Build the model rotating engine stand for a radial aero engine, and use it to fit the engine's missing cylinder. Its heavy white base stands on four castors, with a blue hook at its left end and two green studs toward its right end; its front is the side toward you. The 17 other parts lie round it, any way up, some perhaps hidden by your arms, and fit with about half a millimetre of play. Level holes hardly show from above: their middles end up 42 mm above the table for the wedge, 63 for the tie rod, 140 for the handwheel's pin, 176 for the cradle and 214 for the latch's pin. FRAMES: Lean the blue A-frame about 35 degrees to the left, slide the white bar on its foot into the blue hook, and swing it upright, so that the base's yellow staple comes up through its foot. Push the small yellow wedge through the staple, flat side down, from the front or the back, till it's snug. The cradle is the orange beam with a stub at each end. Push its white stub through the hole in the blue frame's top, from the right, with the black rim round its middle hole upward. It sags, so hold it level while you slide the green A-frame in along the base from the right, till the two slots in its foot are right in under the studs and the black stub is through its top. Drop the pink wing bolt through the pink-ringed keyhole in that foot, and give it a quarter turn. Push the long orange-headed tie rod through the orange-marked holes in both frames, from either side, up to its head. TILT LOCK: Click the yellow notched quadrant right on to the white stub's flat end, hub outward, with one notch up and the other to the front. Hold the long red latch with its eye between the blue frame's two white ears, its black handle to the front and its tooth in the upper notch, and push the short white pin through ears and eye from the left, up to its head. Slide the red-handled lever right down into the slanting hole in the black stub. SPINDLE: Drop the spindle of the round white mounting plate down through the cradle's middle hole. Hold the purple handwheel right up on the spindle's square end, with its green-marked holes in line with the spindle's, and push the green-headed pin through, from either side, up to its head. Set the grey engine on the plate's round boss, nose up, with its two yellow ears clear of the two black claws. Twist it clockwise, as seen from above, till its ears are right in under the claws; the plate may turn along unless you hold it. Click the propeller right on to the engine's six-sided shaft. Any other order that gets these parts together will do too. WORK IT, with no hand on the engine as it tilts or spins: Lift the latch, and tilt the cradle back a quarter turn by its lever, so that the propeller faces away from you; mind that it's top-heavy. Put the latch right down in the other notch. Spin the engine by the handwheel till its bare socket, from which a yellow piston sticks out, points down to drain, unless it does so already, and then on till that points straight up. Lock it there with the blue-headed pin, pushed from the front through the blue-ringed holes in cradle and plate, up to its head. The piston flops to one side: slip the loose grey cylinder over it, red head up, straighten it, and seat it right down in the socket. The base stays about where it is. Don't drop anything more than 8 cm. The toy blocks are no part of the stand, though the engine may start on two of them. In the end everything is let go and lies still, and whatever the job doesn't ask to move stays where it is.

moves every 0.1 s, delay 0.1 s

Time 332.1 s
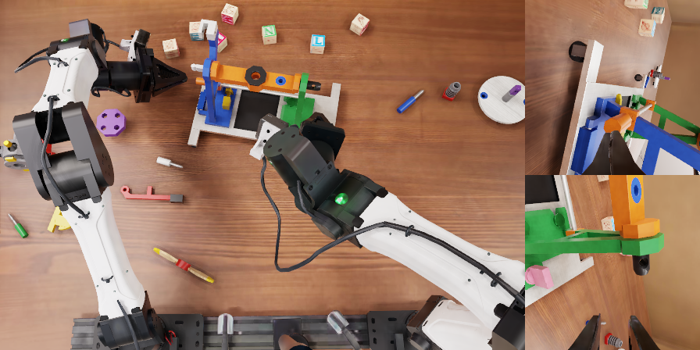C573 R530672330511553584528417549018 L460703368588541524539409513000

R560484482493515524500 L506508499502503501500
R557488480493516526500 L506507499501503500500
R554493479494518529500 L505506498
R552495479495519532500 L504503499
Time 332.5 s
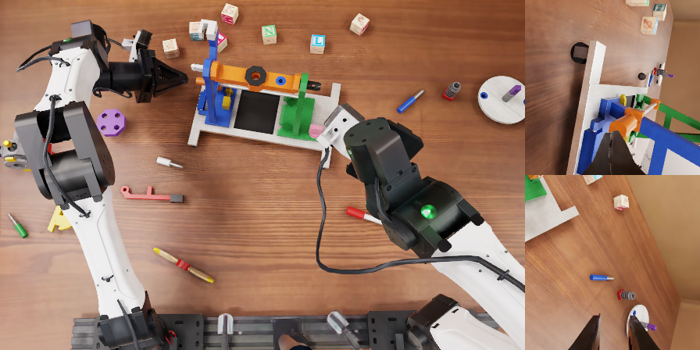C573 R554664323515561578556430544018 L461705367588541522540409511000

R548496481497522535500
R544497483500523538500
R540496492504525540500
R539495498507526541500
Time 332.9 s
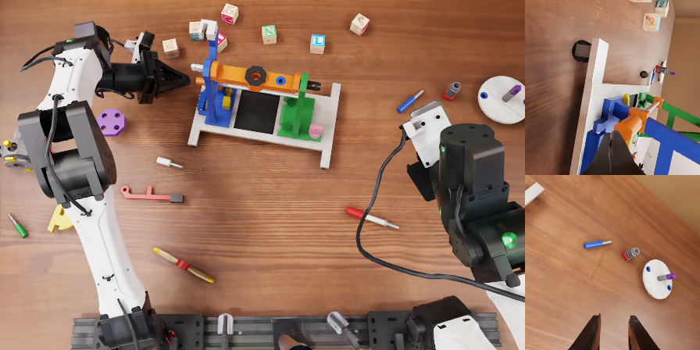C573 R575660316517564575587454519018 L461706367588541522540409510000

R538499507509525539500
R538500514511524536500
R531507517510520530500
R526516517507516524500
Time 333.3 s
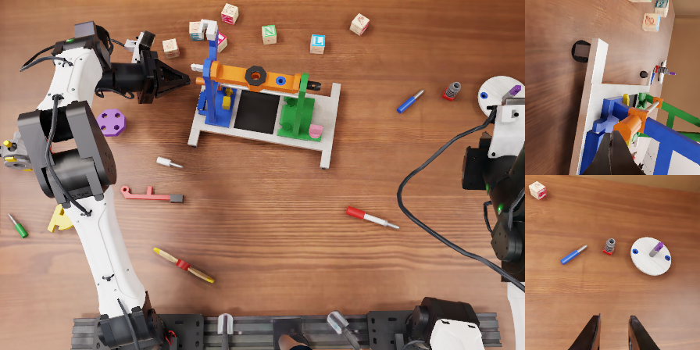C573 R592657318522559577598485484018 L461705367588541522540409510000

R516522512502511517500
R510522508499508511500
R505516506499504507500
R504510506499502505500
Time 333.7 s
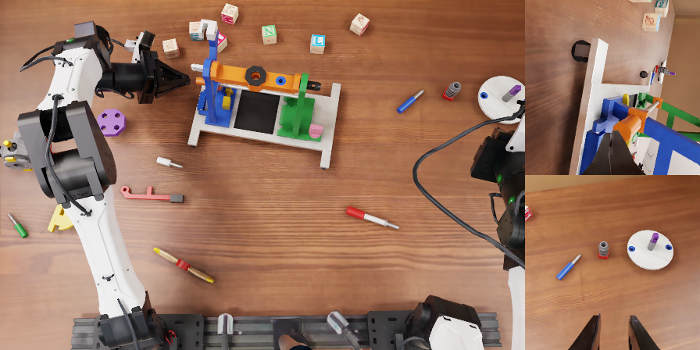C573 R596662320523560576596497473018 L461705367588541522540409510000

R503507505499501504500
R503506505
R503505505
R503505505
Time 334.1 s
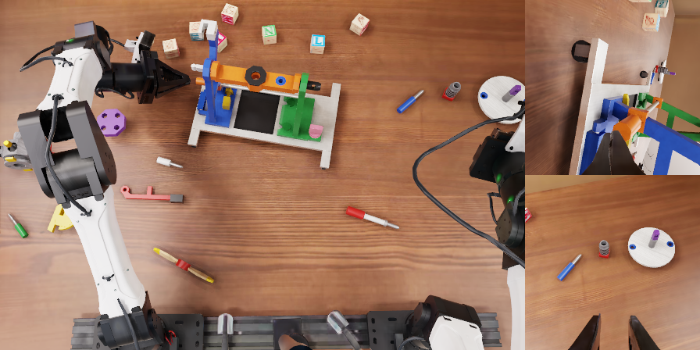C573 R596663320523561576596499472018 L461705367588541522540409510000

R502504504
R500501503
R500499502
hold
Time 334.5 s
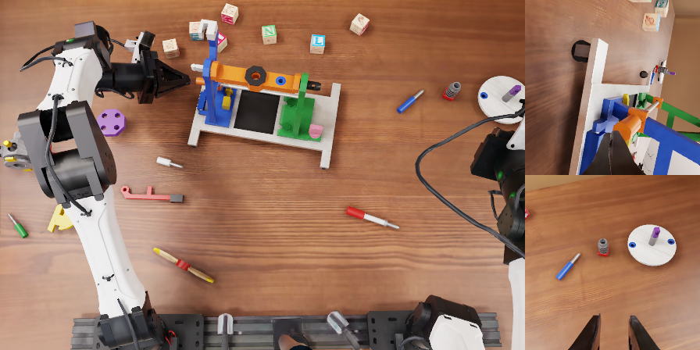C573 R596664321522562575596500472018 L461705367588541522540409510000

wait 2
R500498501
L504499500
R500498500 L508499499500500499500
R500498500 L508499498
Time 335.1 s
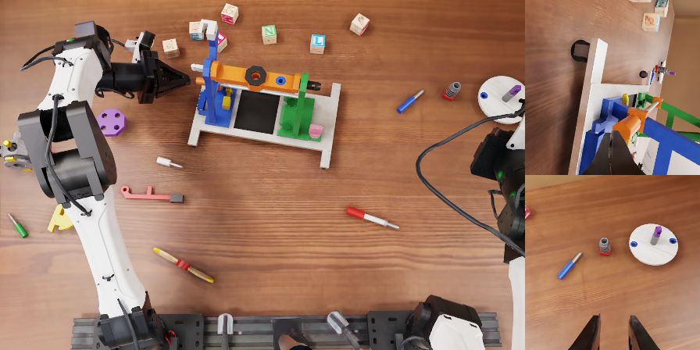C573 R596665321521562575596501472018 L463706368589541522540409510000

L508499495
R500498500 L506497495
R500498500 L506496495
R500498500 L506492496
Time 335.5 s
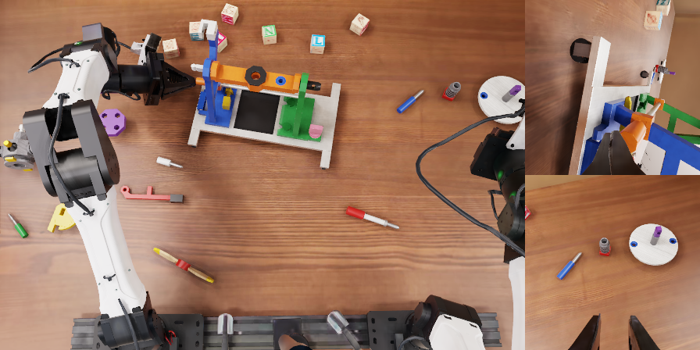C573 R596665321521562575596501472018 L465708367589541521539409512000

L507489497
L506487497
L505487497
L505488497
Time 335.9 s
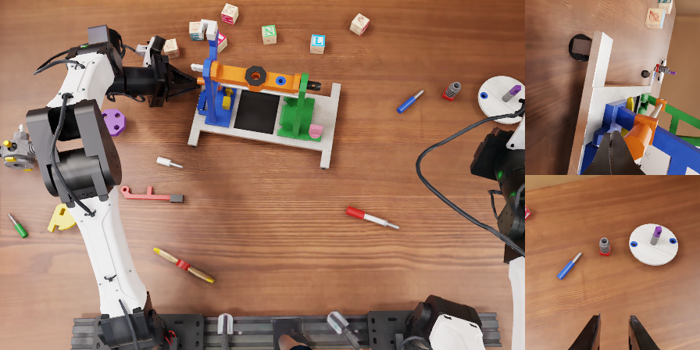C573 R596665321521562575596501472018 L467708367589541521539409512000

L503488498
L502488498
L501488498
L500488498
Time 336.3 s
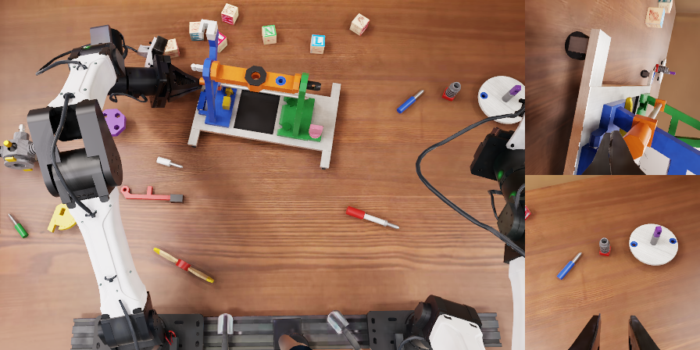C573 R596665321521562575596501472018 L467708367589541521539409513000

L500488498
L500488498
L500489499
L500490500
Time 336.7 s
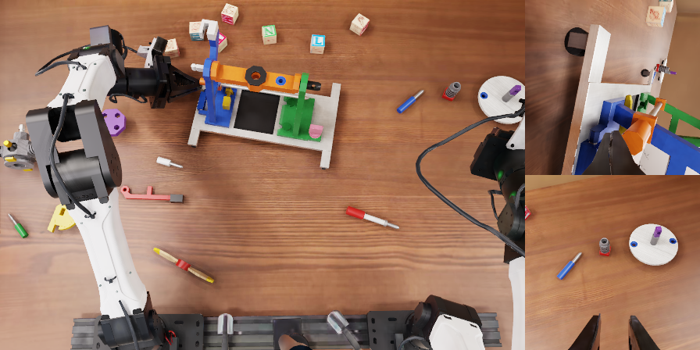C573 R596664321521562575596501472018 L467708366588542521540409513000

L501491501
L501491502
L501492502
L502492502
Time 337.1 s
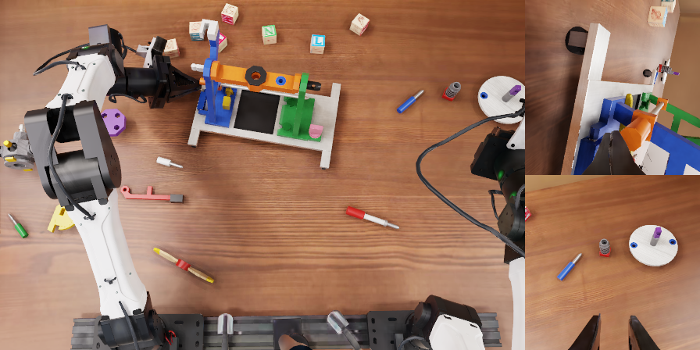C573 R596664321521562576596501472018 L467707366588543521541410512000

L501492502
L501493501
L501493501
L501493501
L501493501
L501493501
L501493501
L501494501
L502494501
L502495501
L502495501
L504501500
L503511499498500502500
L496527498494499507500
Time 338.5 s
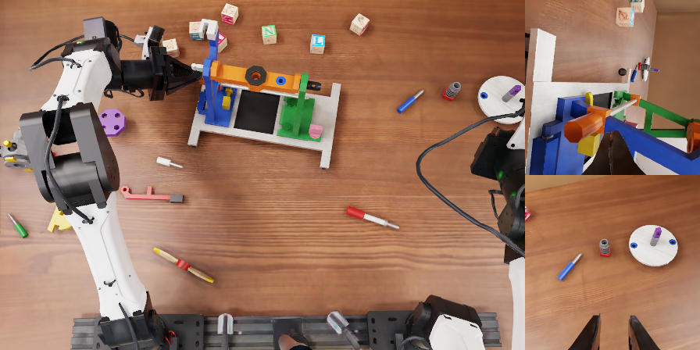C573 R596664321521562576596501472018 L470698367592533522533406504000

L491531498493497508500
L490531498493497508500
L490530497493497508500
L492528497494498507500
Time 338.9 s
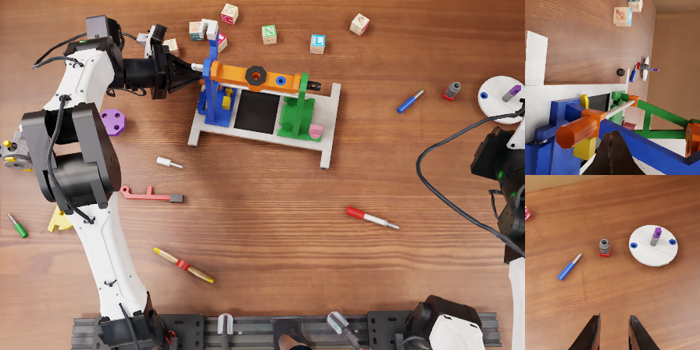C573 R596664321521562576596501472018 L469699367591536522535407506000

L495524497495499505500
L496516498497499503500
L497509498498499502500
L497509498498499502500
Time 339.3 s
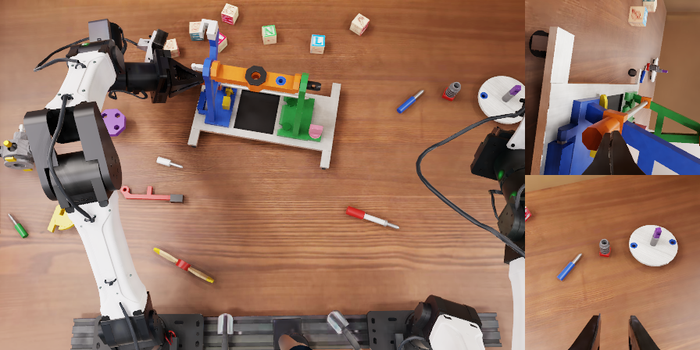C573 R596664321521562576596501472018 L469703366590538522537407509000

L497509499498500502500
L497508499498500503500
L497507500
L497507500
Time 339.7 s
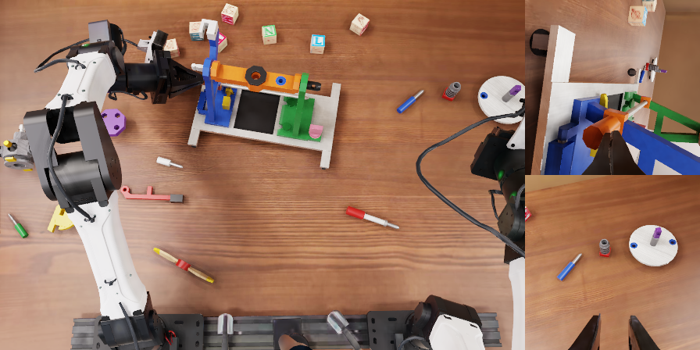C573 R596664321521562576596501472018 L469703366590538522537407509000

L497507500
L497507500
L499504501500500502500
L500501501501500500500
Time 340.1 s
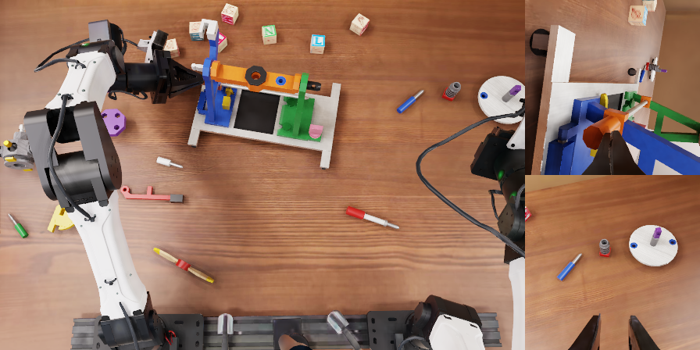C573 R596664321521562576596501472018 L469703366590538522537407509000

L494500502
L489500502
L486500503
L484500504
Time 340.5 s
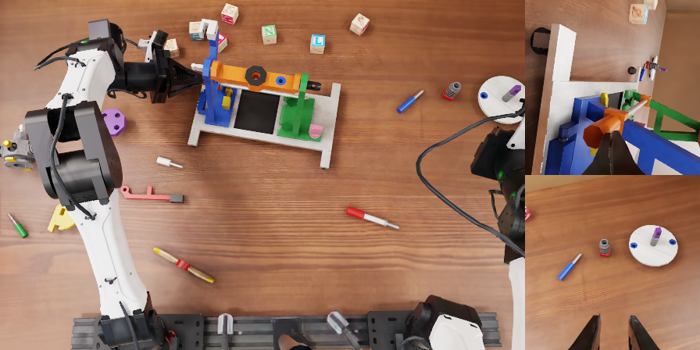C573 R596664321521562576596501472018 L468703366590538520536407510000

L484500504502498501500
L485500504503498501500
L491489505504499497500
L497473507507501494500
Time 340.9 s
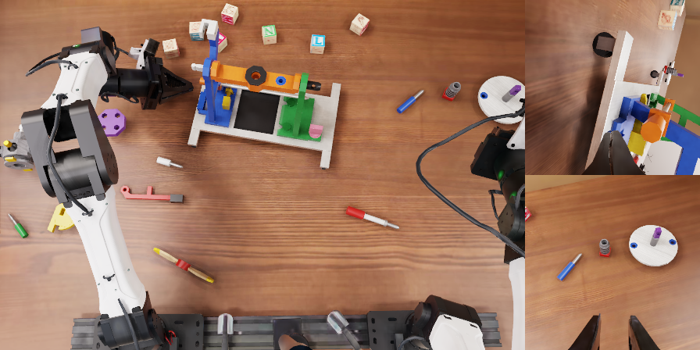C573 R596664321521562576596501472018 L461712365586546520543411517000

L500467510509501493500
L502466512511501492500
L503466511511501492500
L505466510510500491500
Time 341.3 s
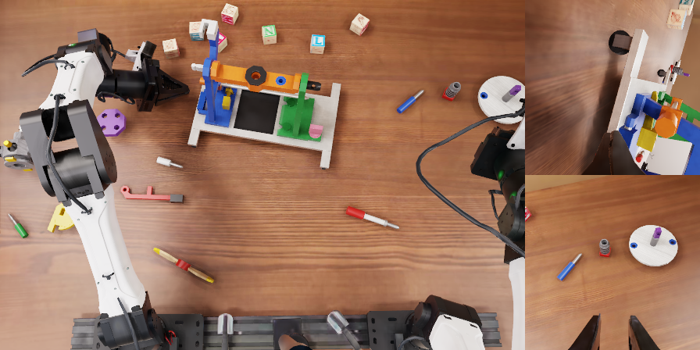C573 R596664321521562576596501472018 L460712365586547519545412517000

L506466510510500491500
L506466509509500491500
L506466509508500491500
L506466509508500491500
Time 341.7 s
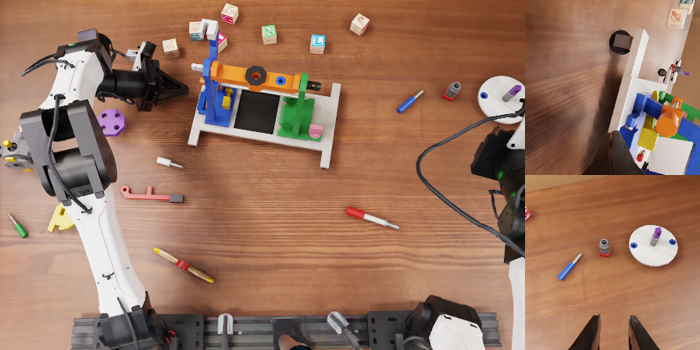C573 R596664321521562576596501472018 L460712365586547519544412516000

L506468508508500491500
L505473505506500492500
L504477504505500494500
L503481503505500496500
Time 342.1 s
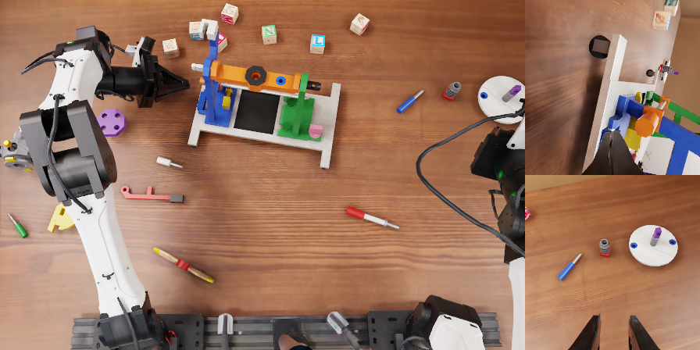C573 R596664321521562576596501472018 L461707367589541521539409513000

L502486502503500498500
L501493501
hold
L500504499
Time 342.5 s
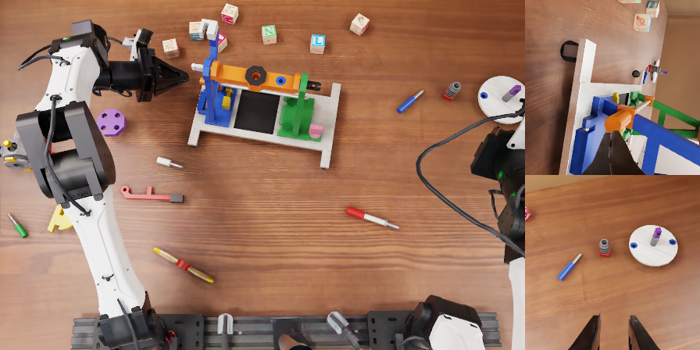C573 R596664321521562576596501472018 L461703368590538522537408509000

L500504499
L500504499
L500504499
L500504500
L500503500
L500503500
L500504500
L500504500
L489502498496498502514
L477500497493496504511
L461497490485490509518
L449497483479484513511
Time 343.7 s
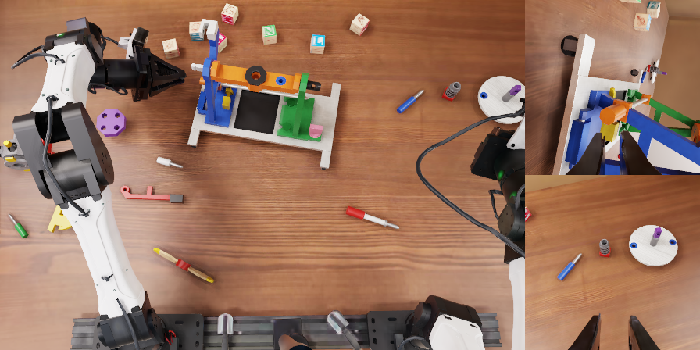C573 R596664321521562576596501472018 L456701367588542523539409517016

L445495472472479516517
L446486464468475517512
L449486458467471517517
L451493453466469517512
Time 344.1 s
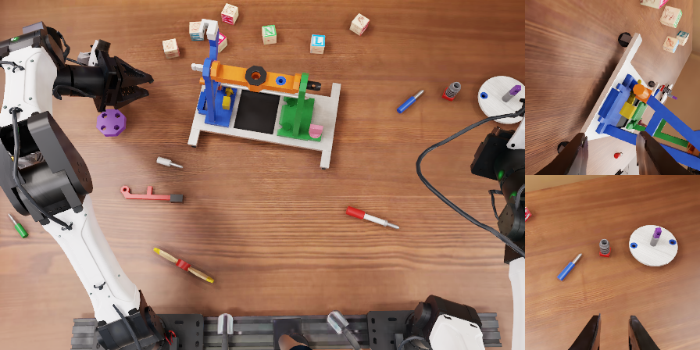C573 R596664321521562576596501472018 L439696357574561527544425549038

L452500448465466516517
L452504447466464517512
L454506444467462517517
L455507443469461517512
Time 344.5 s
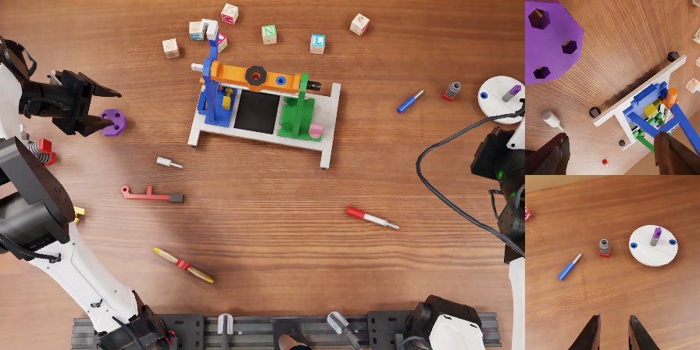C573 R596664321521562576596501472018 L425694341554580526531452582061

L457509440470460516512
L459510438472459516507
L461513435473458517500
L463513434475458518500
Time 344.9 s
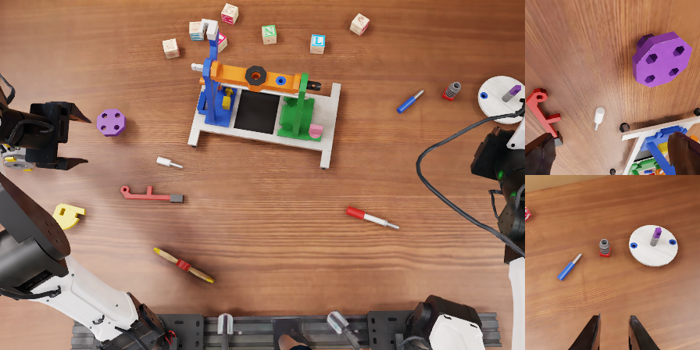C573 R596664321521562576596501472018 L414695323532593520501478598072

L466516434476459517500
L468518434478460517500
L473521442481465516500
L478521448483469514500
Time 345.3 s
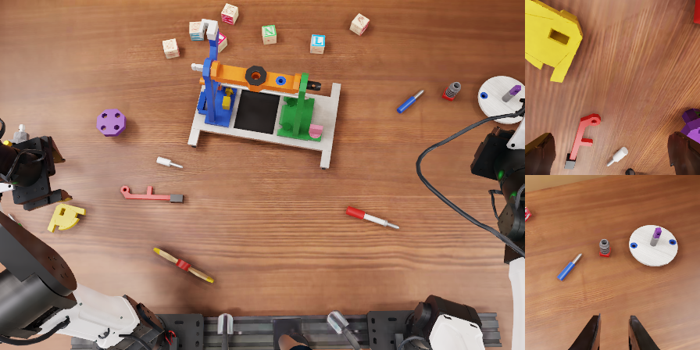C573 R596664321521562576596501472018 L405699306512599510466494594072

L485520462487478510500
L490519472490484508500
L494513481493490505500
L497508485495494504500
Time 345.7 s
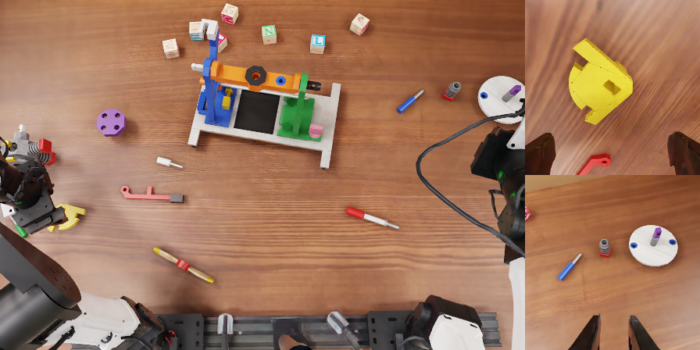C573 R596664321521562576596501472018 L402704298503600503451499587072

L497504488496496503500
L498504489496497502500
L498504489496497502500
L498504490496497502500
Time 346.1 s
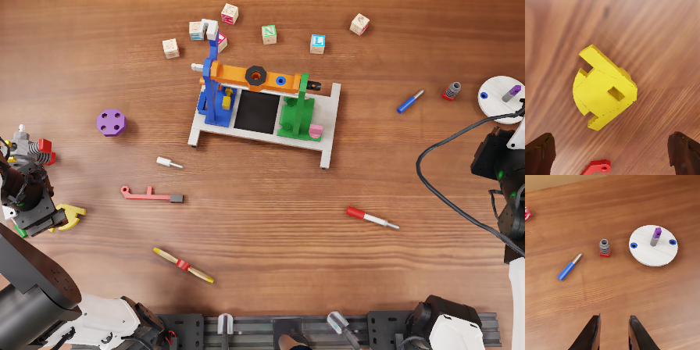C573 R596664321521562576596501472018 L402704298502600502450499587072

L499503491497497502500
L499502495
L499501497
hold
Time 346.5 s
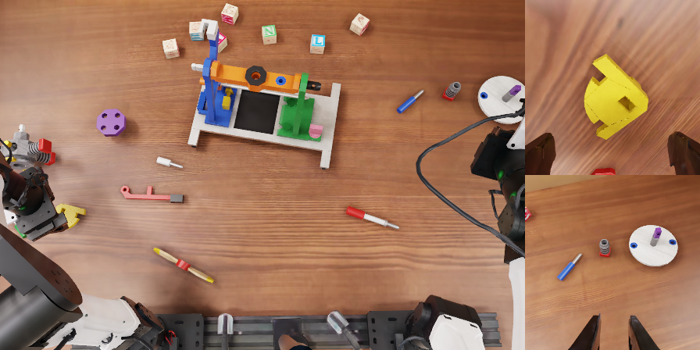C573 R596664321521562576596501472018 L402705296501600500448501585072

hold
hold
hold
L500510501
L500517501
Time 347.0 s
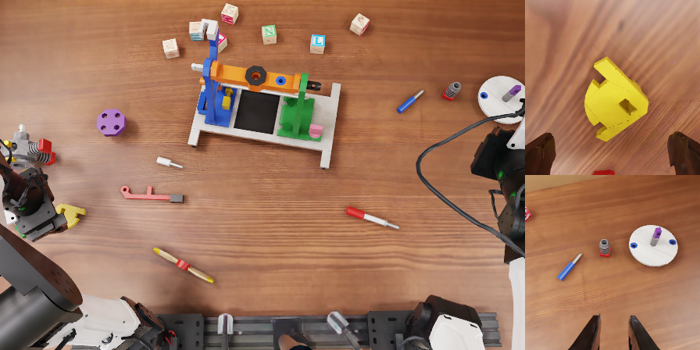C573 R596664321521562576596501472018 L401706296499600500448499585072

L502519500500501499500
L503520498
L503520498498501498500
L503519498497501497500
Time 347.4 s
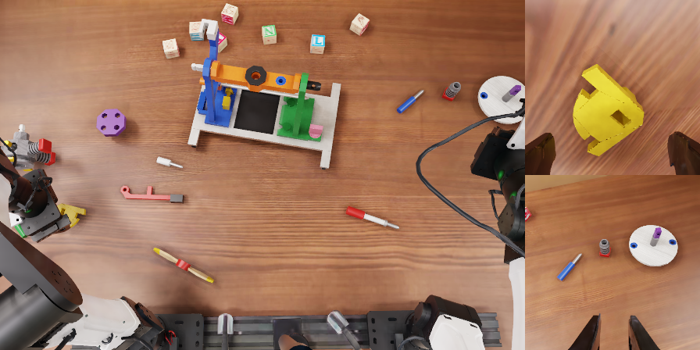C573 R596664321521562576596501472018 L401710296497600503448496585072

L503518498497501497500
L503514498497501497500
L503514498498501497500
L503515498498501498500
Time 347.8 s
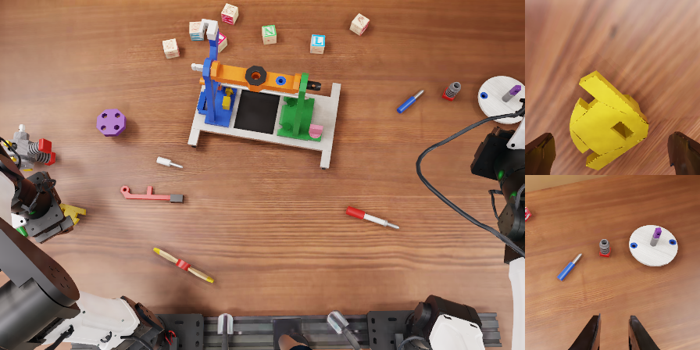C573 R596664321521562576596501472018 L401712296498600502448497585072

L503517498497501497500
L504515497497501497500
L503512498497501497500
L503509498498501498500
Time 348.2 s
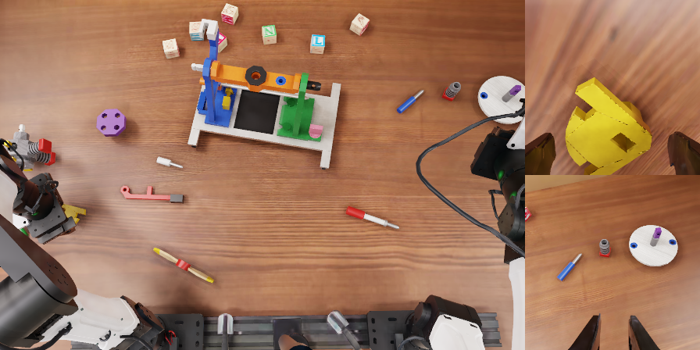C573 R596664321521562576596501472018 L401715296498600502447497585072

L503508498498501498500
L503508498498501498500
L503507498498501498500
L502506499498501498500
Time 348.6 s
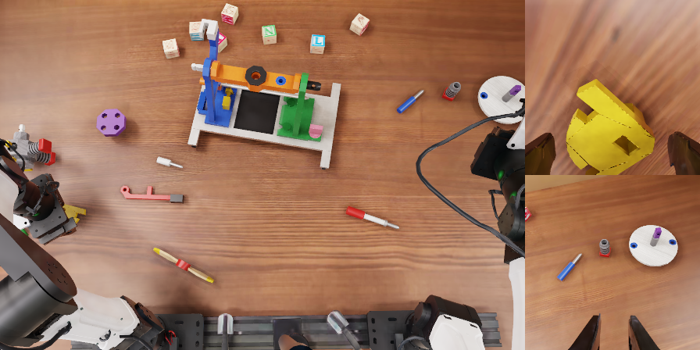C573 R596664321521562576596501472018 L401716296499600501447498585072

L502504499
L501502500
hold
hold
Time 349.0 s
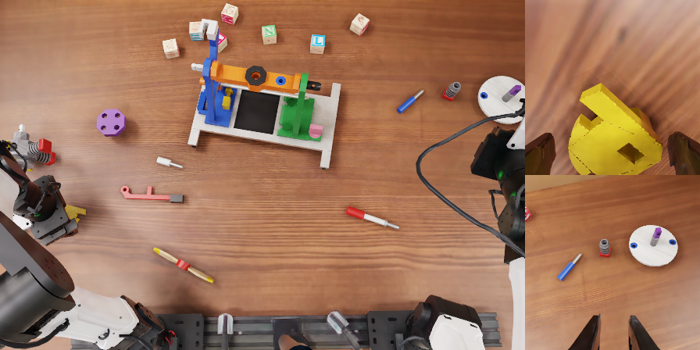C573 R596664321521562576596501472018 L401717295499600500447500585072

L500500501500501500464
L500500501500501500464
L500500501500501500483
L500500501500501500485
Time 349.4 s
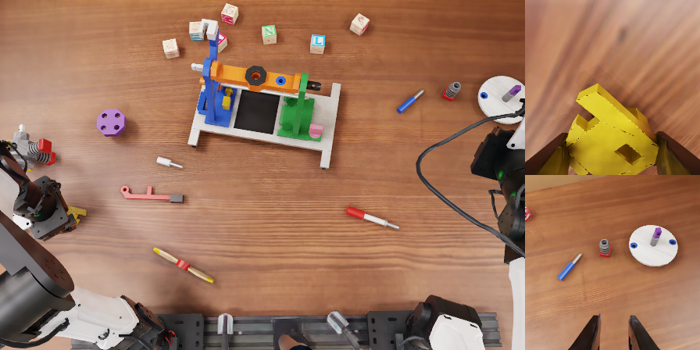C573 R596664321521562576596501472018 L401717295500600500448500585052

L500500501500501500485
L500500501500500500485
L501489500
L501478500
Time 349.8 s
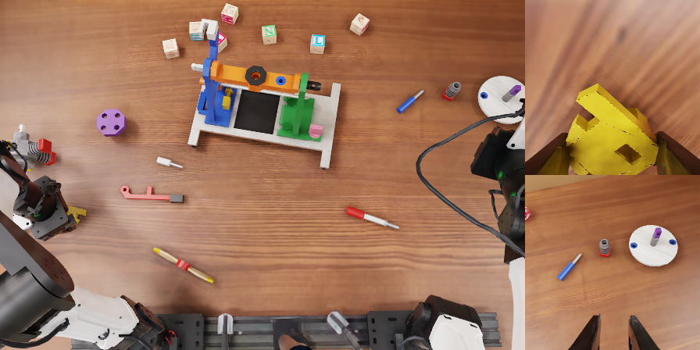C573 R596664321521562576596501472018 L402717295500600500448500585052

L499472502
L493468508504500503490
L493474509505500504490
L494481508505500504490
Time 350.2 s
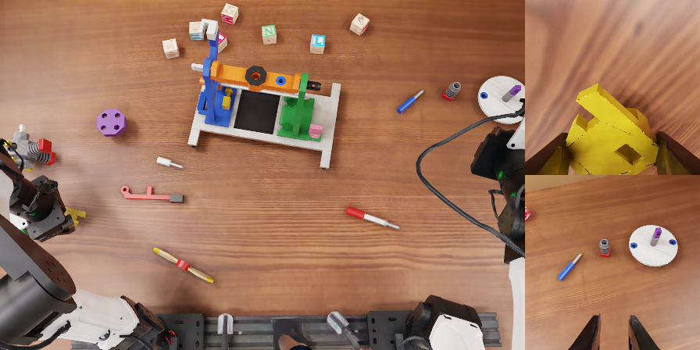C573 R596664321521562576596501472018 L402712294502600497448504585052

L496486506504500503490
L496487506503500503490
L496487506504500503490
L495487506504500503490
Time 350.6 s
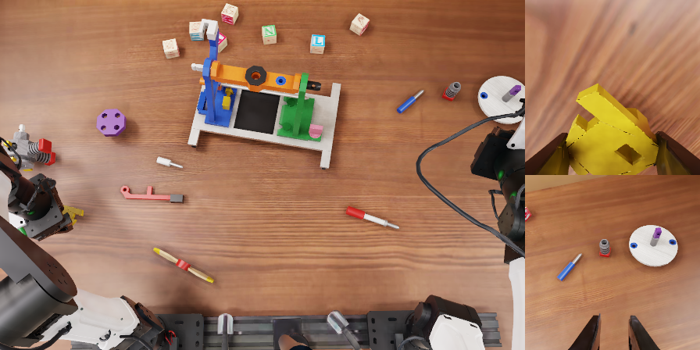C573 R596664321521562576596501472018 L402711294502600497448503585052

L496489505503500502490
L498494503
L499498501
hold
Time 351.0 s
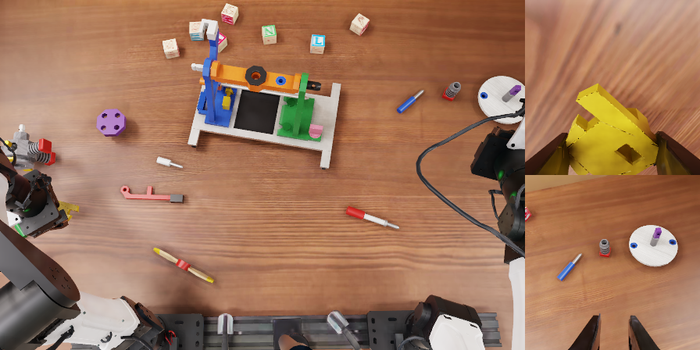C573 R596664321521562576596501472018 L401708296500600500448500586052

hold
R490499507499496504505 L503490508503503501490
R479498513498492508505 L506479515506506502490
R464495522496488516508 L512468531514514505490
R449494529494484523505 L519462545520521507490
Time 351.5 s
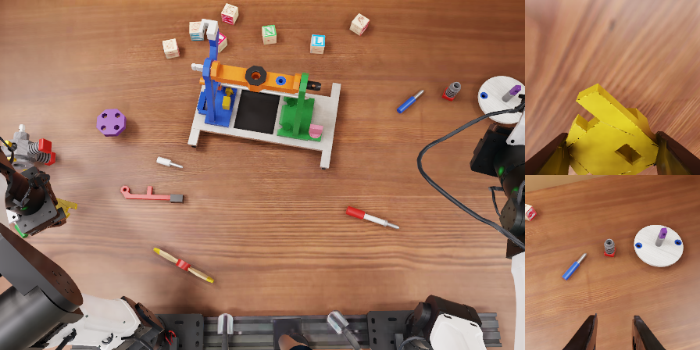C573 R593663323514565575597505477025 L402703299496600505453494588052

R438492531492483528508 L528462552523527508490
R432492531491483531506 L532462555525530509490
R428491527489483533508 L539465553524531508490
R426491523486484534505 L543467549523532508490
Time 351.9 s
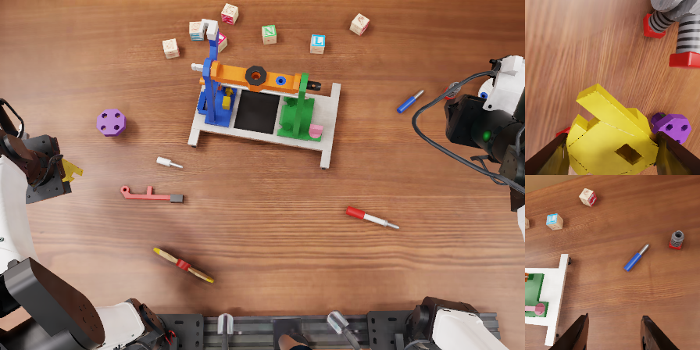C573 R574661333482573567595530492035 L409689317489593535483463591052

R424491518483484534508 L549471544523532508490
R423490515482485534506 L552474540522532508490
R423490511480485533508 L558478533521533507490
R422490507477486533506 L560480531521533508490
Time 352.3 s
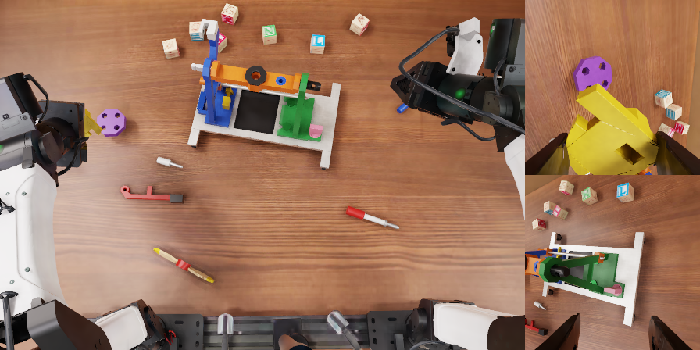C573 R551659339450573547582558498045 L423675334494576565518437576052

R423490502474486532500 L563482526521533508490
R423490499472487531500 L566483523522532509490
R427490495471487529500 L568486517522532509490
R430490493470488527500 L570488512522532509490
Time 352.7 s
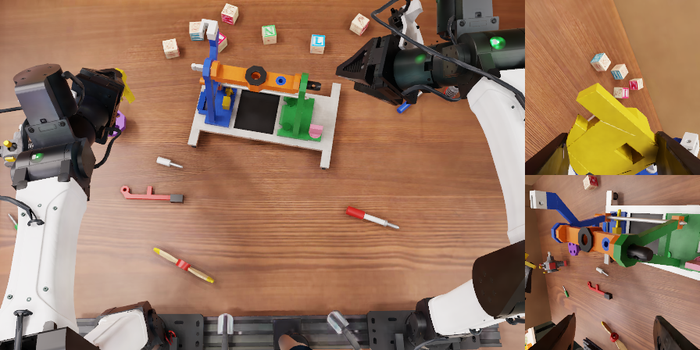C573 R528657341426564519563577489048 L442664345510553584546422543052

R441491492473490523500 L571491506523531510490
R449491491475491519500 L573494502525531510490
R463493491480493515500 L574500493525531510490
R472495493485495512500 L574506487525530510490
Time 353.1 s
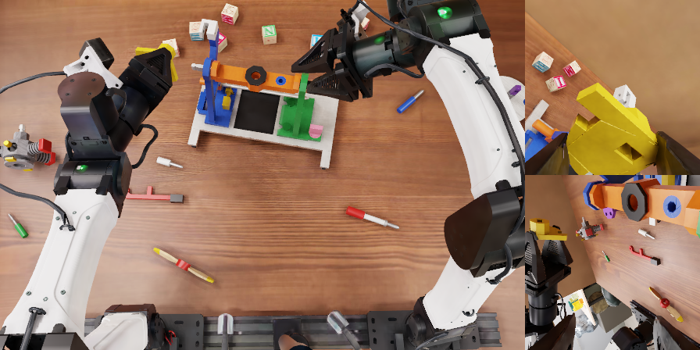C573 R512654339414551497550583474048 L465655349534523591562422497052

R483497495490497508500 L572516479524528510490
R489499496493498505500 L569525475523527510490
R492501497495498503500 L557532472517523509490
R492503497495498502500 L548533471514519508490
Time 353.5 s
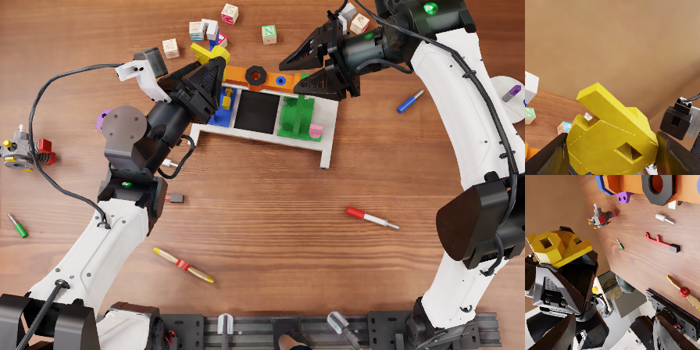C573 R510653338412547494546583470048 L486652343557495582562436454052

R493503497496498502500 L534529475509514506490
R493504498496498502500 L525527480505511506490
R495504498497498501500 L515523487501507504490
R497502499 L510519491499505503490
